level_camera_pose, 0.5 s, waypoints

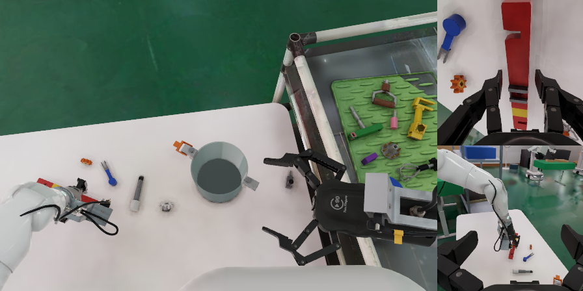R 61 502 141, -98 11 19, 18 -7 98, 97. L -402 997 263, -18 94 28, -39 19 -90, 41. Camera 1037, 0 92 40, 100 0 0
R515626285402511519518493598097 L400749316482594528461519410041

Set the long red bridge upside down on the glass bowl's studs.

L399753316483595528461519410040
